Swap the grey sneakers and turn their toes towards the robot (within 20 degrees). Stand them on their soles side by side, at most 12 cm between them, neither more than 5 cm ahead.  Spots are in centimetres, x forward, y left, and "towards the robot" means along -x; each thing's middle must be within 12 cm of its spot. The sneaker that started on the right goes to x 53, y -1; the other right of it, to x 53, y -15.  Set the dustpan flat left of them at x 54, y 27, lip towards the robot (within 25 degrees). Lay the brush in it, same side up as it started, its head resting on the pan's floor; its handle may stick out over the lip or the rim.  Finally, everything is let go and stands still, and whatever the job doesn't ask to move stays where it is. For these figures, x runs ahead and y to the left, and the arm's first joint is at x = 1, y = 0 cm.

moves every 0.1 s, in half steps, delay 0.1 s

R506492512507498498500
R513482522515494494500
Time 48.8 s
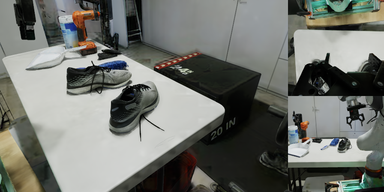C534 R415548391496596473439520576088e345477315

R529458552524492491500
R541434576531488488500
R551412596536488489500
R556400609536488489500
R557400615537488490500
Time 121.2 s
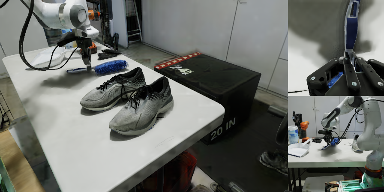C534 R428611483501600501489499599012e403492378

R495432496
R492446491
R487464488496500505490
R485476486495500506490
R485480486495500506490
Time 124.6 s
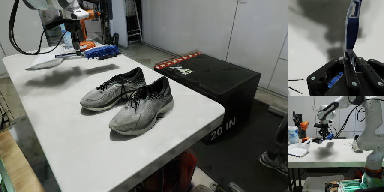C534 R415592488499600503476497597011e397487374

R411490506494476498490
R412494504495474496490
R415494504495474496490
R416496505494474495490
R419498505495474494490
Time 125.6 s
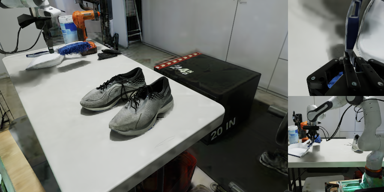C534 R379591493497600502449497586011e389487378

R423498523496474492490
R422498524495474494490
R421498526495474494490
R422498527498474493490
R422498527498474493490
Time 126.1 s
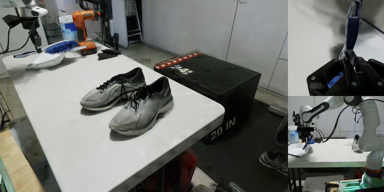C534 R362591496497600502437497578011e386489382

R422498527498474493490
R422502527496474492490
R423506530496474492490
R427522528498474493490
R431536529498476493490
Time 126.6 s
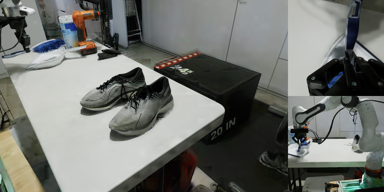C534 R345591499497600501426497567011e382493388

R446554525498478493490
R460562523498480493490
R476556522498484493490
R490550523499488494490
R500542523502492494490
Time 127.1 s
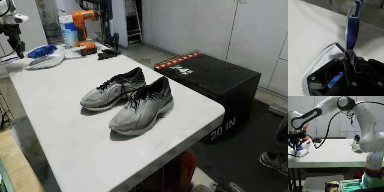C534 R334601500497600499419498559011e380499394

R506536522503494492490e481520518
R506532519503494492490e479514514
R504526518503494492490
R500520517503494492490
R501518516505496494490
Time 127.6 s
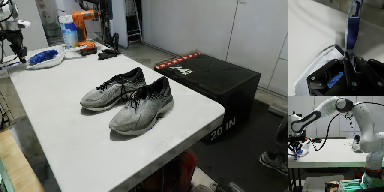C534 R334607501498600498418499557011e380502397

R502518517505496494490
R504522515504496495490
R505522514502496494490
R506520512502496494490
R506516512503496492490
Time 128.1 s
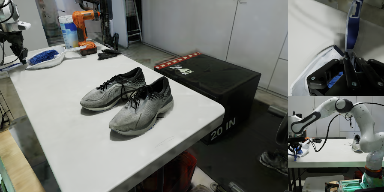C534 R333609501497600499418498557011e379503398

R506514512503496492490
R506512512503496492490
R506512512503496492490
R504508511502498494490
R502506507
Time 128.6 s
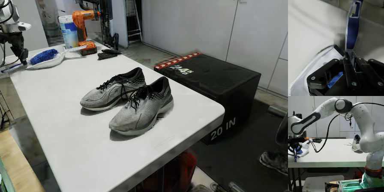C534 R334610502499600500417499556011e379504398

R501504506
R502502504
hold
hold
hold
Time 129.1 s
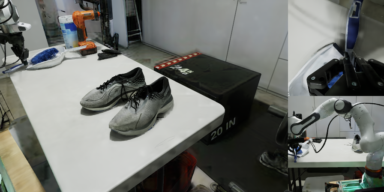C534 R334610503500600500417500555011e378504399

hold
R501502496
R501500496498500499522
R501500496498500499522
R501500496498500499521
R500498497500500500512
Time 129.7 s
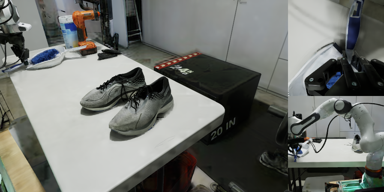C534 R334611503500600500417500555026e378505399

R500478497
R500460497
R504416498502496501500
R506378495500494503500
R526350495502486507518
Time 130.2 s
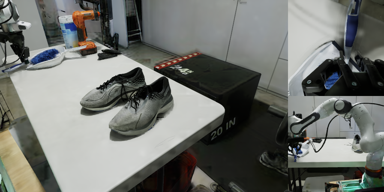C534 R334607505500600502417499555033e378504398

R545340494503478512518
R569372494502474517515
R582408494501472518505
R558452489499480514500
R556480492499478514500
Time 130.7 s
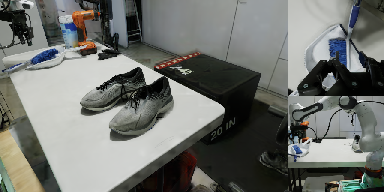C534 R345584508495600506410493544051e382497392

R554492495500476517500
R563494499502472521500
R574494505502470524500
R577494510504470525500
R575492516504470525500
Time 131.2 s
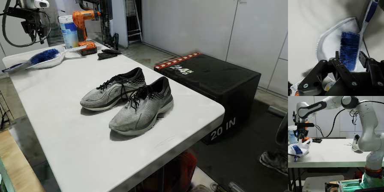C534 R360583510488599505405487529051e390497390

R567492520502470527500
R557490518501472526500
R539488514500478523500e532532514
R529486514500480523500
R522484511500482520500
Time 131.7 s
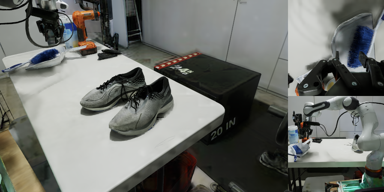C534 R376584513478597504404477514051e398502391

R518484509500484517500
R517484508501486516500
R514484505501490516500
R509484504499492514500
R508484503501490516500
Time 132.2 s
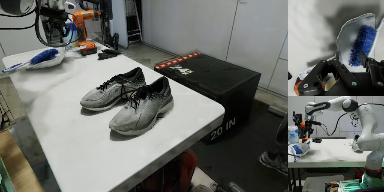C534 R381584515473596502404473506051e401507394

R506484502500488517500
R506484502500486517500
R503484502501488516500
R495482504502492514500
R489482502500494513500
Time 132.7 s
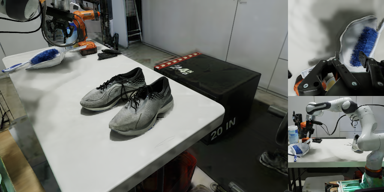C534 R385584515470595500405470501051e402510396

R486480499500496513500
R486480499500498510500
R487480500500498510500
R491484498501498508500
R496490499
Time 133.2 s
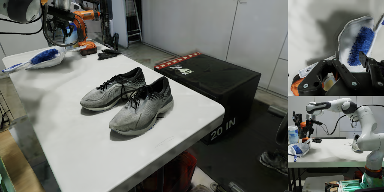C534 R383583516466594499406466499051e403511396

hold
hold
hold
hold
hold
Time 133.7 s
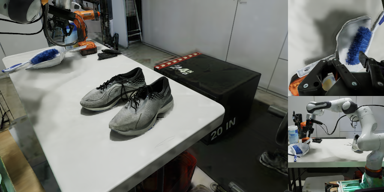C534 R383582516464593500407464498051e403512396

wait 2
R507510498
R514518498
R510542497
R504564498
R494584501
R488596503
R485600504502502494500
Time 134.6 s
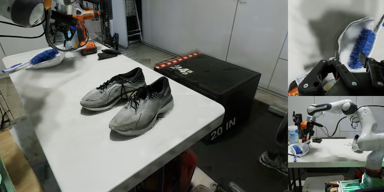C534 R383590515462592498408462499051e405514397

R488600503503500492500
R492586504504500491500
R496576505506500489500
R501556506504500488500
R504542505504500488500
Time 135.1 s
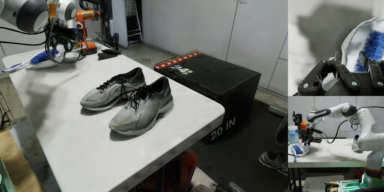C534 R379605515459591498409459500051e406518398

R507526508504500488500
R508518509505500486500
R510516507505500486460
R510516507505500486460
R511516506504500488460
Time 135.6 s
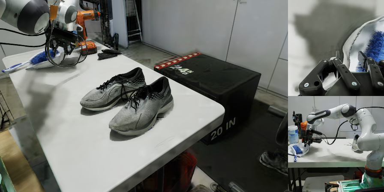C534 R378607515459591498409459499043e406519399

R511516506504500488462
R508512503503500490472
R504506501502500491482
R502498497501502496493
R502498497500502497493
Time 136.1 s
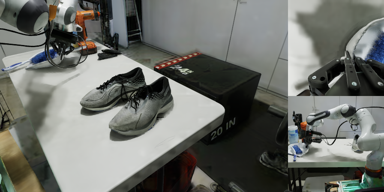C534 R379609516464593499407464498006e405519399

R502478497498502499493
R502458497
R501434498
R500414497
R496426495
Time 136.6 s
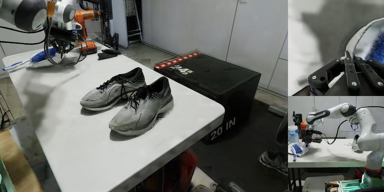C534 R380606516466594500406466498006e405517399

R493444492
R489464494497500508493
R486478495496500509493
R485482494496500509493
R485482494496500509493
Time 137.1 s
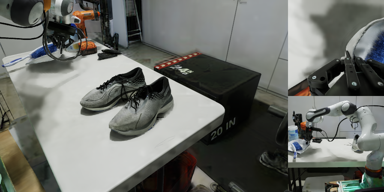C534 R381600516468595501405468498006e404514397

R487482498497500510493
R490482500498502509493
R496486502500502507493
R500492503
hold
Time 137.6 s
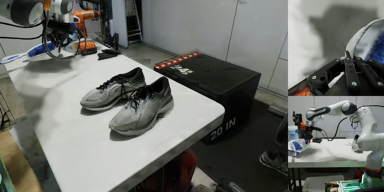C534 R380598515465594499406465499006e404513397

R500504503
R498504503
R498506503
R498504503
R499502504
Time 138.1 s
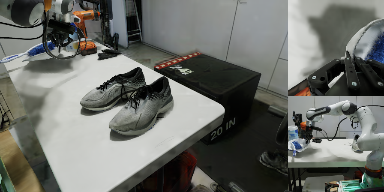C534 R380598515464593499407464499006e404514397

R499502504
hold
hold
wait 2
R508500496501494498493
R514500491501488498493
